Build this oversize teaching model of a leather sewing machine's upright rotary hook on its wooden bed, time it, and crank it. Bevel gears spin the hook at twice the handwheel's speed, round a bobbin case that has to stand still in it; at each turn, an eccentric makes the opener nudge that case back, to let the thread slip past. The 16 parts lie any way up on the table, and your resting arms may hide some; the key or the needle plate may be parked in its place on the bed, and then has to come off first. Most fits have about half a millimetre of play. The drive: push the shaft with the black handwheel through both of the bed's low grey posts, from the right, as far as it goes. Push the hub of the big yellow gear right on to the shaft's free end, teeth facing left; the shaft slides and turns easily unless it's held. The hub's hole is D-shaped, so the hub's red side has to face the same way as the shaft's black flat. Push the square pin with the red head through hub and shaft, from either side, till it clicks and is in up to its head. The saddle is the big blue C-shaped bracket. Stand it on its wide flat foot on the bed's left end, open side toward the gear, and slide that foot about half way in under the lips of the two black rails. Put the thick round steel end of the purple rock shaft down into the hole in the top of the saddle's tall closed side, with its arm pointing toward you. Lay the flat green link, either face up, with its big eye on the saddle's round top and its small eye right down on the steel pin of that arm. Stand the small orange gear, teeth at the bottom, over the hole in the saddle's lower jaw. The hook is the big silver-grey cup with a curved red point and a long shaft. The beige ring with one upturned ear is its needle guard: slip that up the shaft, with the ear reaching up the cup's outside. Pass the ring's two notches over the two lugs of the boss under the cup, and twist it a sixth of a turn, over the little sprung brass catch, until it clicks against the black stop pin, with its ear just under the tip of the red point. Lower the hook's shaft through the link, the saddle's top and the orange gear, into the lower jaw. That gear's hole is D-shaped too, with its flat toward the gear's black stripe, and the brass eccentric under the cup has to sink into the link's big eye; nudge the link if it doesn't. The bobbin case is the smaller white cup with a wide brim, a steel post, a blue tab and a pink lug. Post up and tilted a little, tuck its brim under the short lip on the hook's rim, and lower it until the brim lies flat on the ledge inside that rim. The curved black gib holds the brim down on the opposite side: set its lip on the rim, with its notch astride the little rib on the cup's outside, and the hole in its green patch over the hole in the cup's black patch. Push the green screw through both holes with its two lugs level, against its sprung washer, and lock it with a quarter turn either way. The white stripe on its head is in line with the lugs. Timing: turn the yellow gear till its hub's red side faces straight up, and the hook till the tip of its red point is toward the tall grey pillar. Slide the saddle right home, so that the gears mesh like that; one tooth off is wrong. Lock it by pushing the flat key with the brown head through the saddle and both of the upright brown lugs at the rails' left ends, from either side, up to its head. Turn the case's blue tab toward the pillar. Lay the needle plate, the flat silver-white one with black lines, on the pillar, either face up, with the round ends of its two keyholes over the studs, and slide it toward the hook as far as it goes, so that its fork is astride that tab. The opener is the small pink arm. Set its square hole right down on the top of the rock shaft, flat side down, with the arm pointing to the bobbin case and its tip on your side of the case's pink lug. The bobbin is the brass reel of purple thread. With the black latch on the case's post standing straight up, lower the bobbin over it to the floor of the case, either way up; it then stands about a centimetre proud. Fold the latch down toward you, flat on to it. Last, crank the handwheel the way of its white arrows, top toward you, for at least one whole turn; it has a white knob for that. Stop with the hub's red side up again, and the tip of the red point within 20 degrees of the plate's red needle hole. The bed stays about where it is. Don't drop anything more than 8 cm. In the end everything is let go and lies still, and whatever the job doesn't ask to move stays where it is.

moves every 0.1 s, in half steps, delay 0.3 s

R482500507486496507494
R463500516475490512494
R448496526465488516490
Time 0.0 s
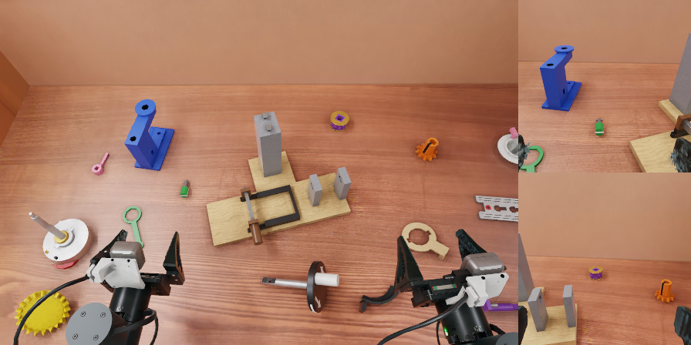C560 R560633298489501599599504511093 L445643306507513599600500493092

R446484532465494516493
R442486536465496514489
R439492540465500510492
R458490531476504508500
R456494531480506505492
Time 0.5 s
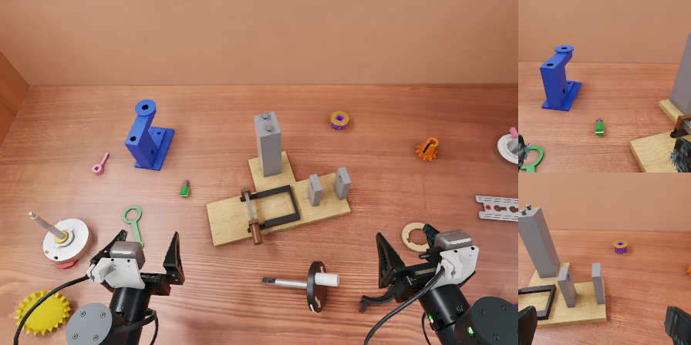C560 R548637303477525594597514521076 L445643306507513599600500493092

R448496532480504503492
R438500534478502501500
R436506530480504499493
R434508526484504499493
R435508524486504497500
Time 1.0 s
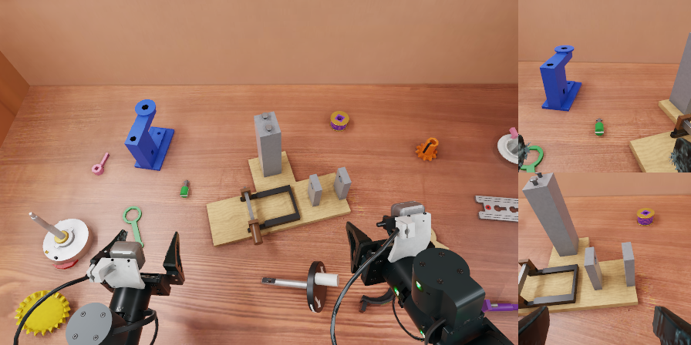C560 R535641308473545585596518521065 L445643306507513599600500493092

R433514522488506495494
R431512521492504495494
R433514518492504495500
R433518514494506494494
R429520511494504494494
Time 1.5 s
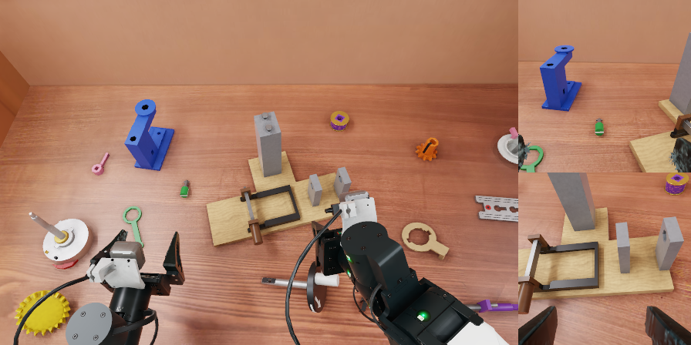C560 R520649311474559576596514522053 L445643306507513599600500493092

R432524507495504492500
R434528504495504492495
R436528500497504492495
R440528500499504492500
R458514503502506496500
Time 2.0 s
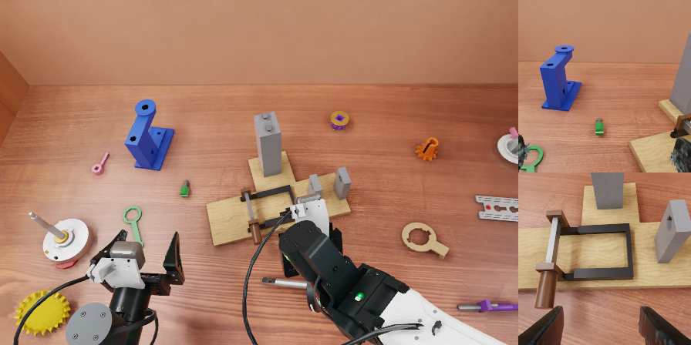C560 R506657310477567571597508524045 L445643306507513599600500493092

R464510504502506496495
R466508504504506496495
R464510502504504496500
R472510500
R476504504502504498500
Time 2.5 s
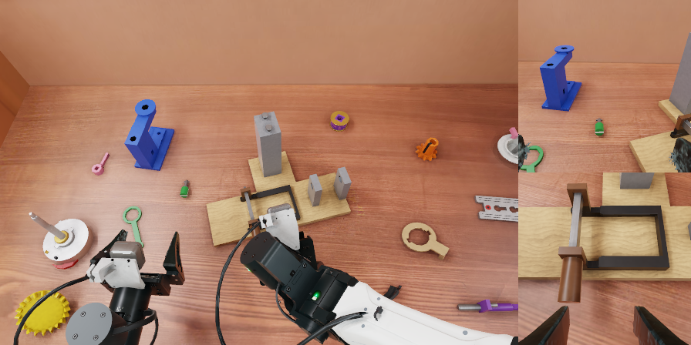C560 R497663308480570568597503525039 L445643306507513599600500493092

R476502506
R476500506
R478504503504504500500
R478504503
R478500505504504500500
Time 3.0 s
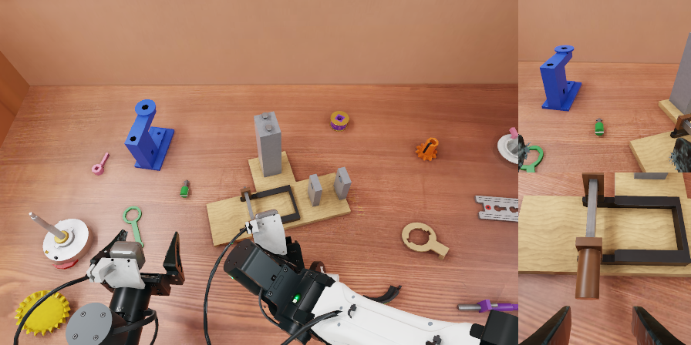C560 R494667307481571567597501526039 L445643306507513599600500493092

R482494507
R485490509504504502500
R489492509
R491492509
R490494507
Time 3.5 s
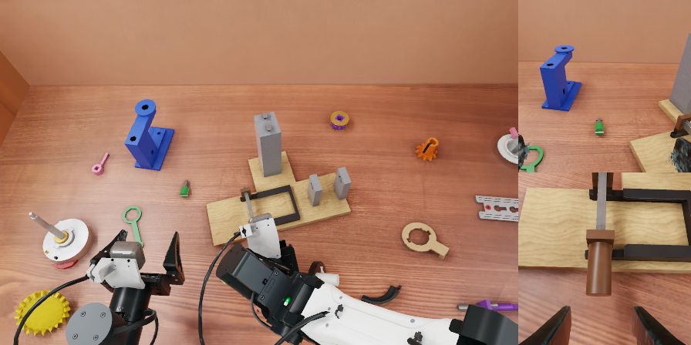C560 R492668306482572567597500526039 L445643306507513599600500493092

R490494507
R491494509
R491494509
R490494507
R490494507
R490494507
R491494509
R490494507
R492496507
R494496504
R494496504
R494496504
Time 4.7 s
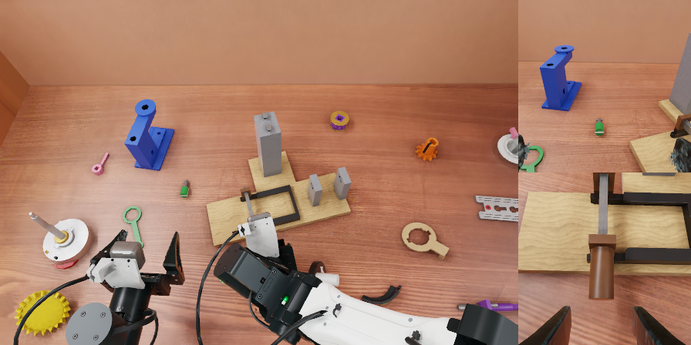C560 R491668307482571568597500525039 L445643306507513599600500493092

R494496504
R494496504
R496496504
R498498502
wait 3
R497512514
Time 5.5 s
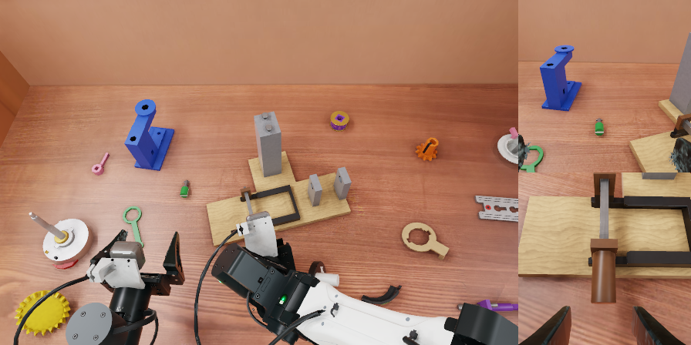C560 R490668307483571569597500524039 L445643306507513599600500493092

R496522524
R496528530502500502500
R500518524
R501516522
R499516520
R499518518
R497514518
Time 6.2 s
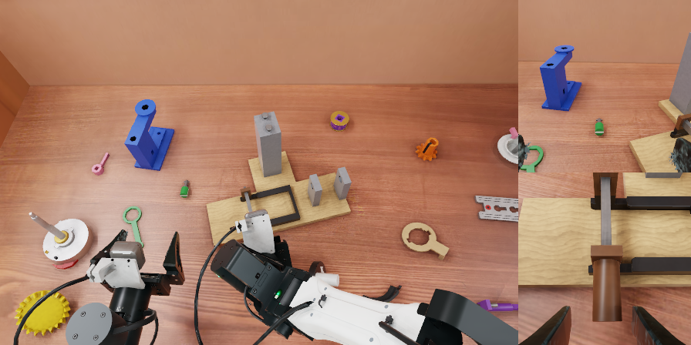C560 R489671311483570570597501523039 L445643306507513599600500493092

R495506514
R495506516
R497508516
R497510518
R499508514
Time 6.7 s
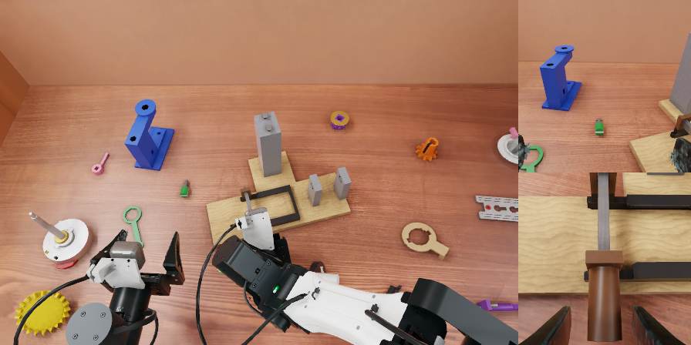C560 R489674313484570570597500523038 L445643306507513599600500493092

R497502510
R496500506
R496498506
R498500506
R498500506
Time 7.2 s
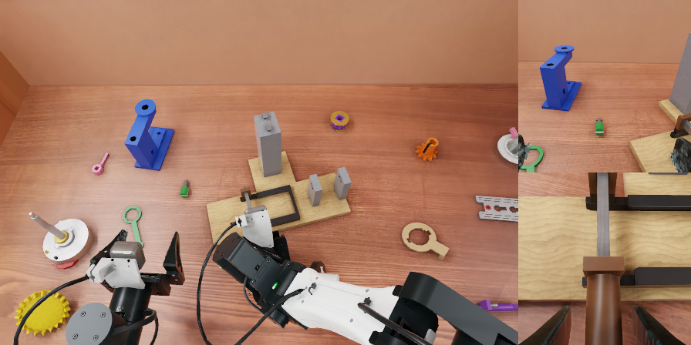C560 R489676314484570570597500523038 L445643306507513599600500493092

R498500506
R498500506
R498500506
R500500504
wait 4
R502500502500500500462
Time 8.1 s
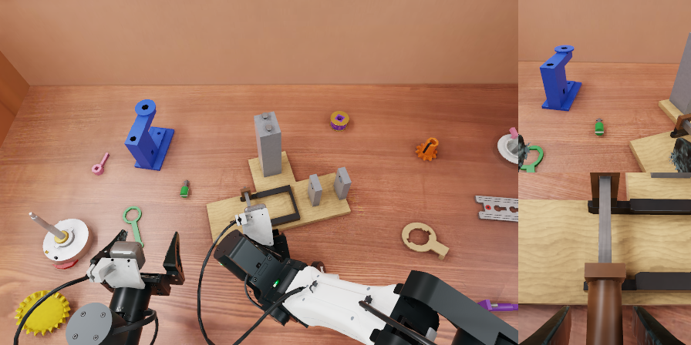C560 R488676315482570569597500524038 L445643306507513599600500493092

R502502500500500500462
R500500500500500500483
R500502500498500500483
R500500500498500500483
R498500500
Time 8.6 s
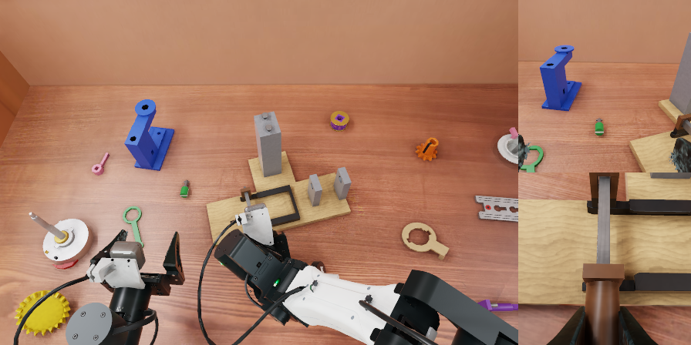C560 R489676315483570569597500524019 L445643306507513599600500493092

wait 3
R500500494
R499500488
R501500482
R500500476
R504500474
R506500470
R508500463
R509500459
R511500455
R509500457
R509500459
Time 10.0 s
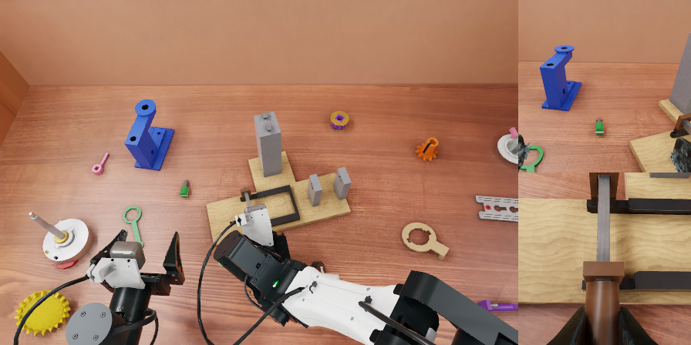C560 R489676314484570570597499524019 L445643306507513599600500493092

R511500457
R511500457
R511500457
R509500461
R509500461
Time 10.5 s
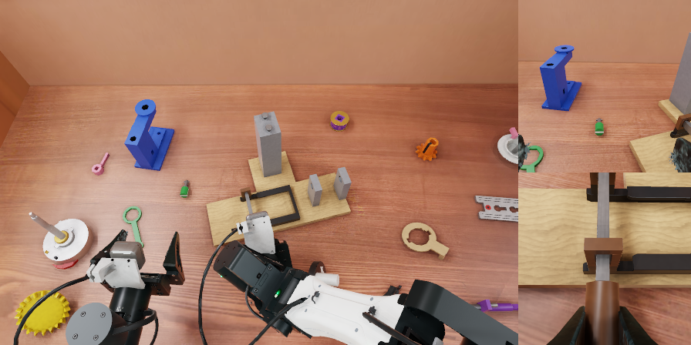C560 R490676310484570570597500523019 L445643306507513599600500493092

R511500459
R511500457
R511500457
R511500461498496500490
R511498461
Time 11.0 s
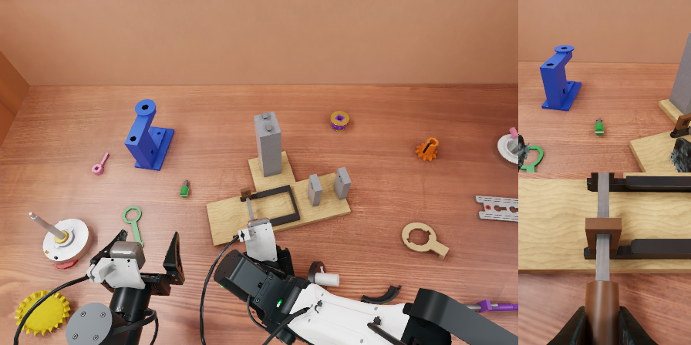C560 R491676307484570570597500523019 L445643306507513599600500493092

R511500461
R511498461
R511498459
R509498461
R510498463
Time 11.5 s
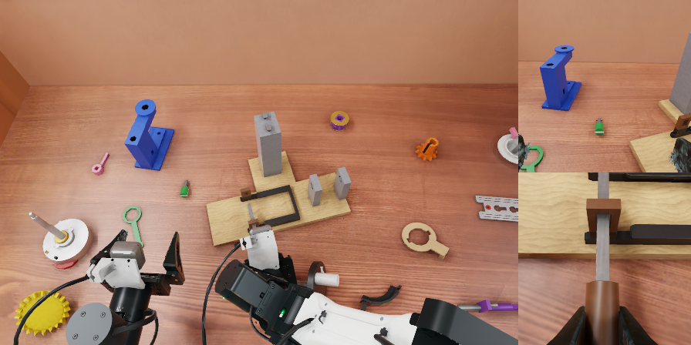C560 R491676304484570570597499523019 L445643306507513599600500493092

R510498463
R511498461
R511498459
R510498463
R510498463496496500490
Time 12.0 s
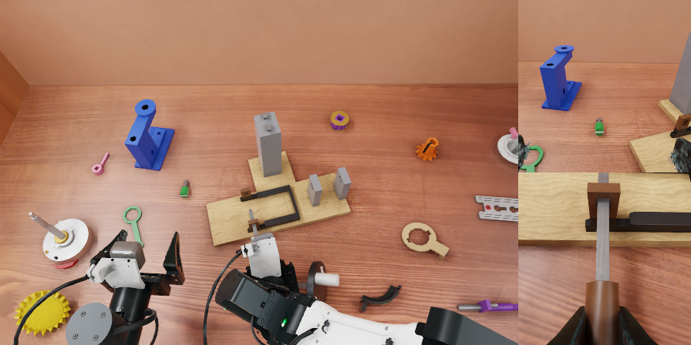C560 R492676300484570570597499523019 L445643306507513599600500493092

R510498463
R511498461
R511500461
R510500463
R510500463
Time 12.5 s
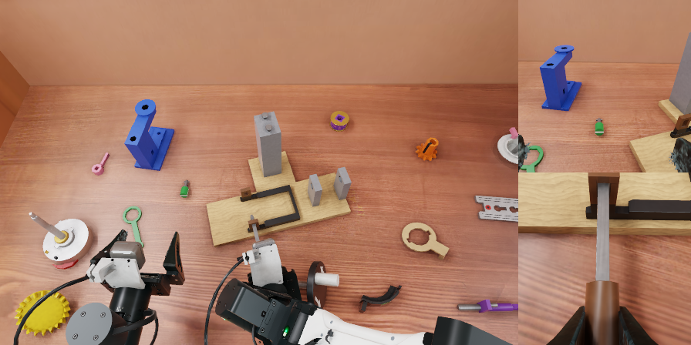C560 R493675297484571569597499523019 L445643306507513599600500493092

R511500461
R511500461
R511500461
R512500465
R510498471
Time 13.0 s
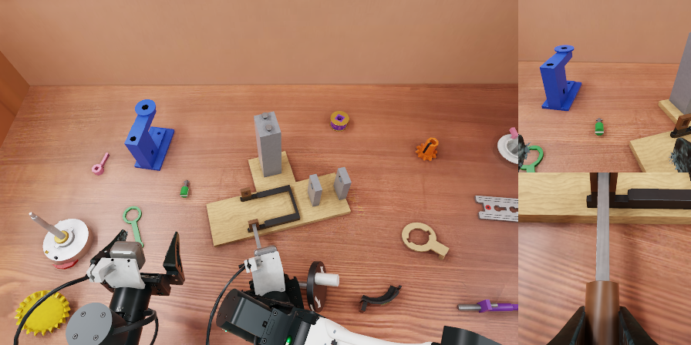C560 R494675293484571569597499524019 L445643306507513599600500493092

R511496481
R513492487
R515492491
R515490491
R515490491
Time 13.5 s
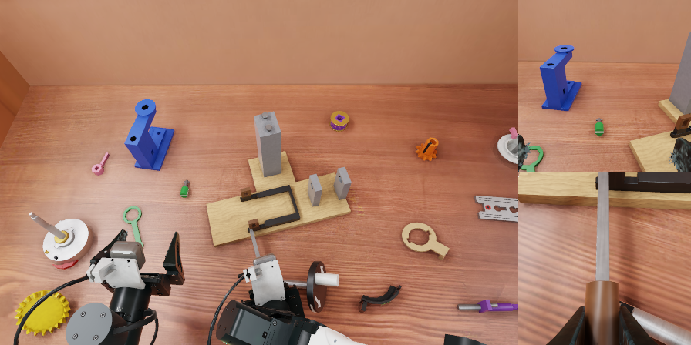C560 R493676290482572567597499526019 L445643306507513599600500493092

R515490491
R515490491
R515492491
R515492491
R515492491
R515492491
R515492491
R510490495
R506492500
R506496502
R506498502
R506498502
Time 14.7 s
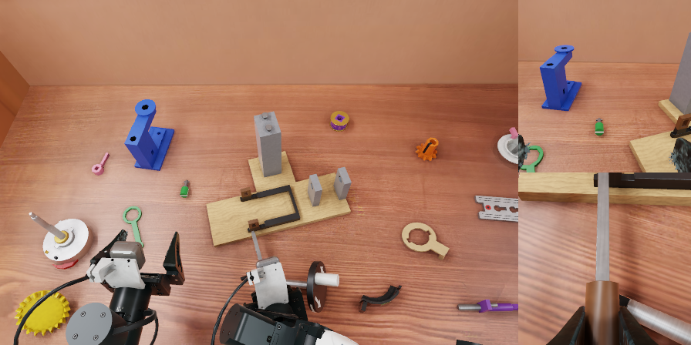C560 R494676289481572567597501526019 L445643306507513599600500493092

R506498502
R506498500
R504498500
hold
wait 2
R504470496
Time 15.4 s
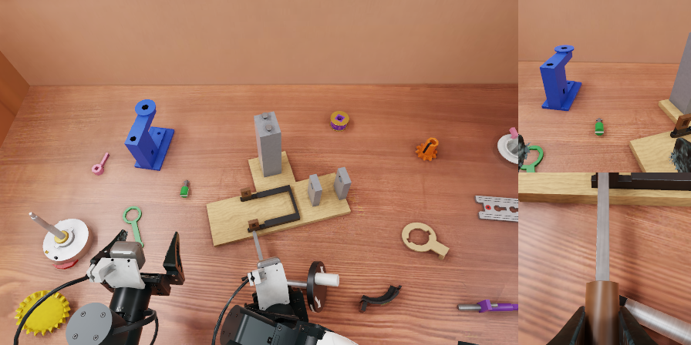C560 R495675289482572568597500526019 L445643306507513599600500493092

R507440491
R498412494504502506490
R484394499509502513490
R489398513507504514490
R503406522503504510490
R523432541498506504490
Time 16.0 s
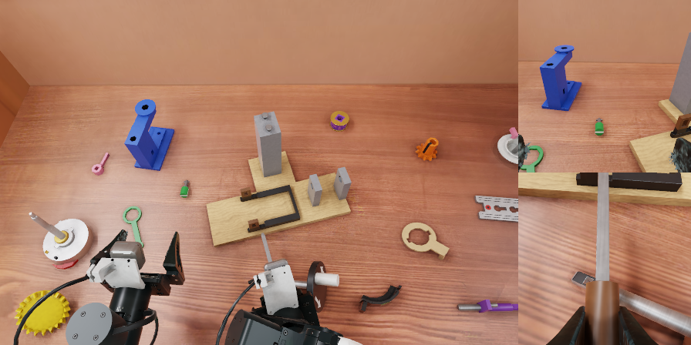C560 R499667286486573567597496526019 L445643306507513599600500493092

R536452556494504502490
R544468561490500499490
R523476541490494499490
R520478537490490501490
R525474544490490503490
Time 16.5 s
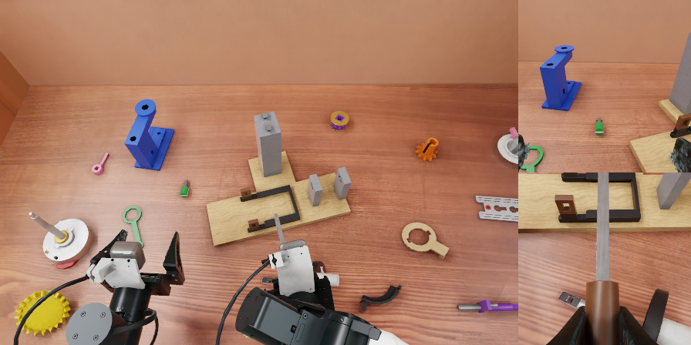C560 R508656293490574567598497518019 L445643306507513599600500493092

R540470555490492503490
R521474541494490502490
R517472541494486504490
R525472548494488504490
R540466559494490506490
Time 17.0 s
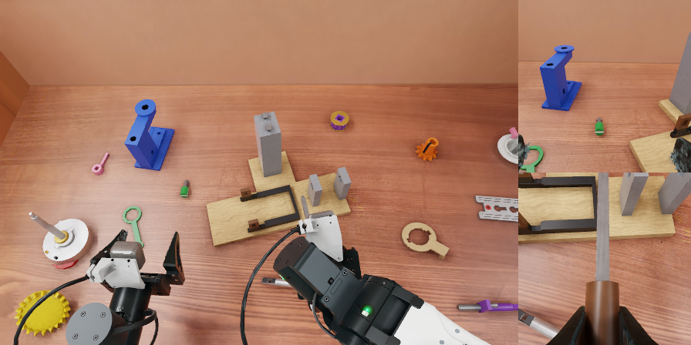C560 R520655301493578562599496516019 L445643306507513599600500493092

R519468545496488506490
R517468543499484508490
R525466550501484508490
R540464563501486508490
R519466549503486508490
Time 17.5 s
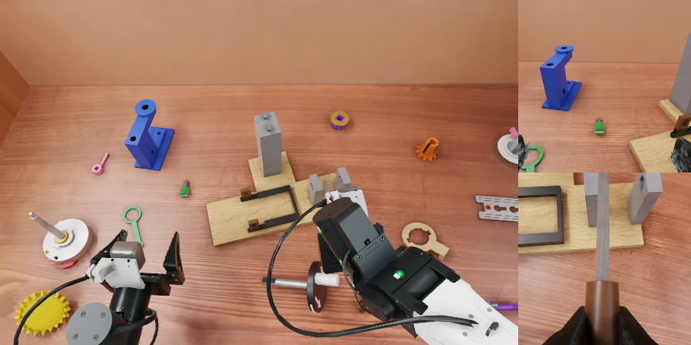C560 R529653308493581558599497516019 L445643306507513599600500493092

R517472551505482508490
R526480554505484508490
R541478569507486508490
R520480555504484506490
R520490555506482506490
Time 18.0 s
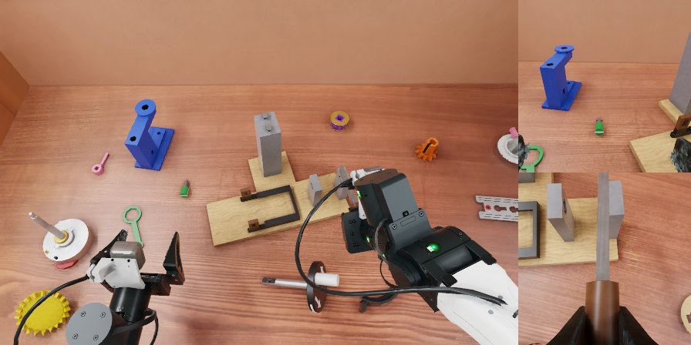C560 R540650316492581558599499516019 L445643306507513599600500493092

R524498563509482507490
R541506571511486507490
R541524567508486505490
R536534562508484505490
R534546556506484506490
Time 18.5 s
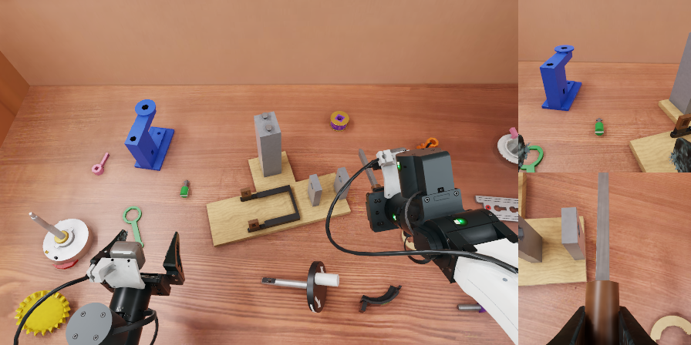C560 R552652326492579560599499515019 L445643306507513599600500493092

R516538535502484506490
R514554525500484506490
R516564529502484506490
R528582532502486504490
R515568517496488504490
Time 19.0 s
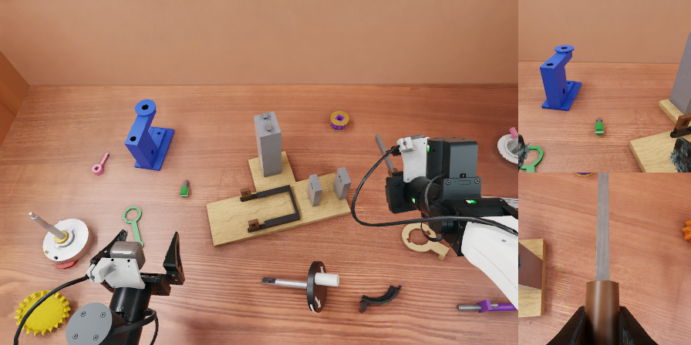C560 R561658337490574566598498517019 L445643306507513599600500493092

R513566513496488504490
R511558519502488506490
R515564521502488506490
R511568511498488506490
R505554508498488506490
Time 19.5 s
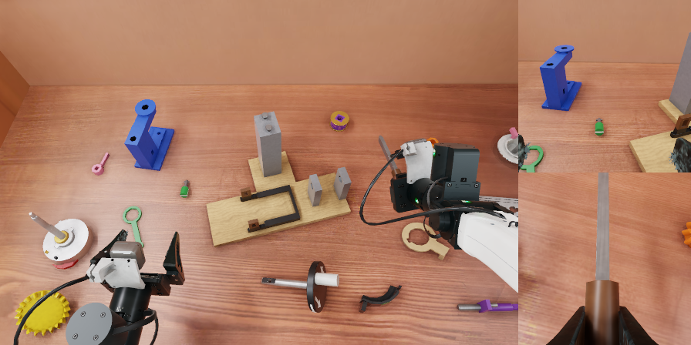C560 R566667342490572568598496518019 L445643306507513599600500493092

R498546506498488506490
R494540502498490506490
R492540501498490506490
R492538499498490506490
R492536499498490506490
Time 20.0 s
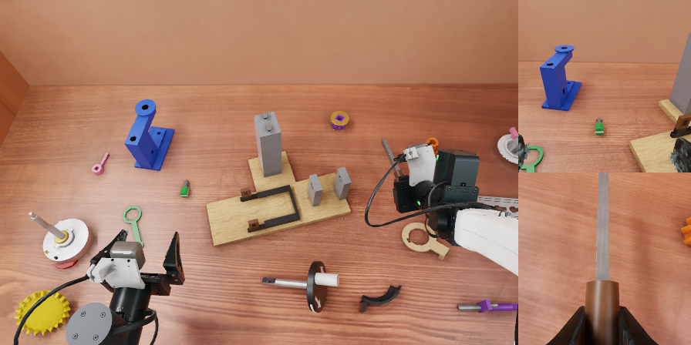C560 R569675344490572569598496519019 L445643306507513599600500493092

R492538497496492506490
R494536496496492506490
R494532496496492506490
R494526498498492506490
R494520498498492506490
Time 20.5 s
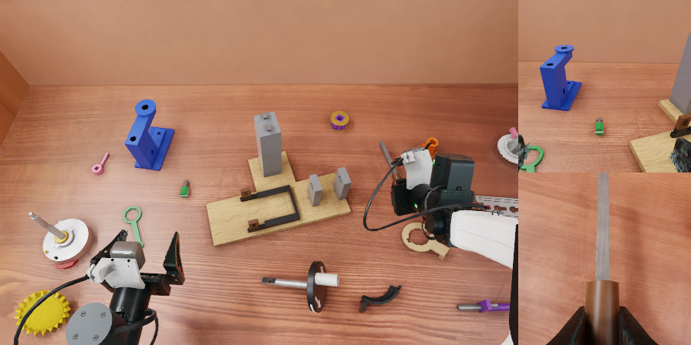C560 R569679344489572568598496519019 L445643306507513599600500493092

R494518498498492506490
R494518498498492506490
R494518498498492506490
R494518498498492506490
R494520498498492506490
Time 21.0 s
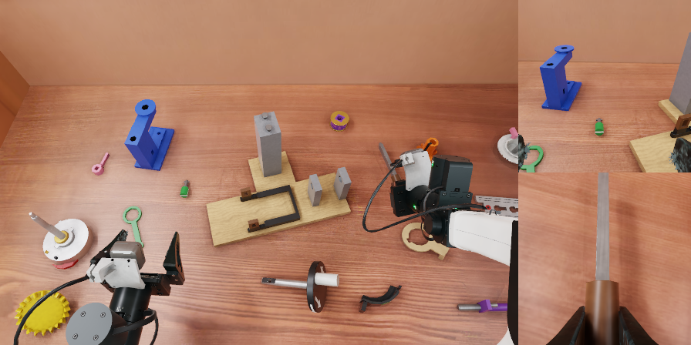C560 R569680345489572568598496519019 L445643306507513599600500493092

R494520496498492506490
R492516497498492504490
R492510499498494504490
R494510500500494504490
R494508500500494504490
R494510500498494504490
R494510498498494504490
R494510500498494504490
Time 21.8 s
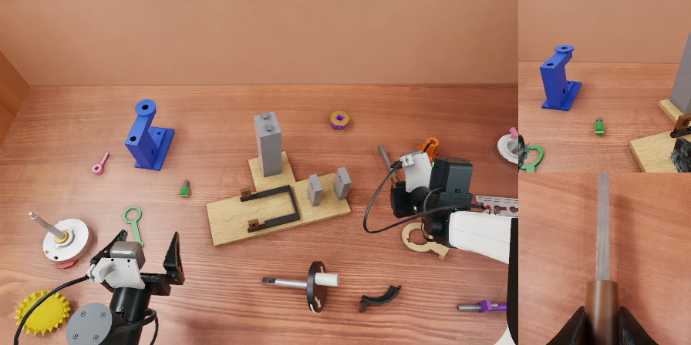C560 R569681344488572568598497520019 L445643306507513599600500493092

R494510500498494504490
R494510500498494504490
R494510500498494504490
R494510500498494504490
R494506500500494504490
R496500502
R498498504
R498498504
R500498504
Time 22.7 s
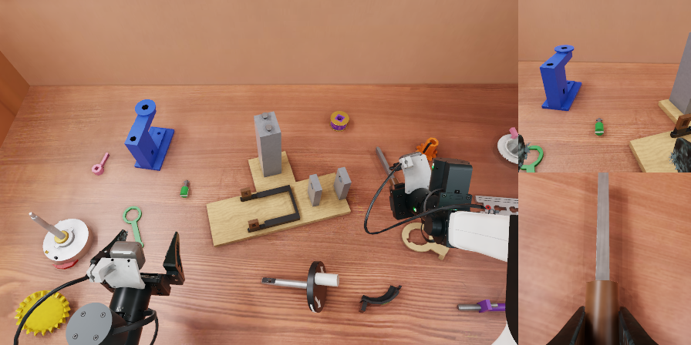C560 R568683344485573567597499523019 L445643306507513599600500493092

R500498504
R498504504
R496508504
R496508502
R496512500500500498490
R496514500
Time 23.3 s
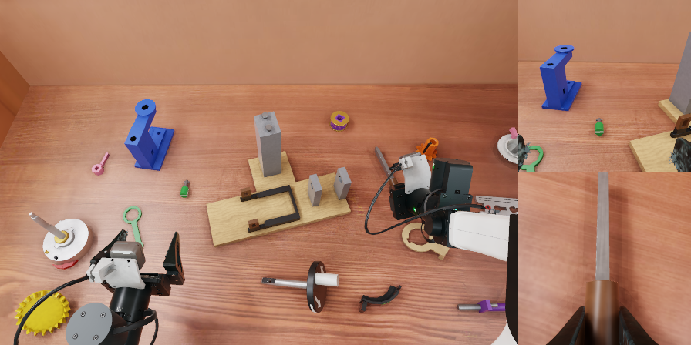C560 R568683344485573567597499523019 L445643306507513599600500493092

R496514498
R498510498
R500506498
R500504498
R500504498
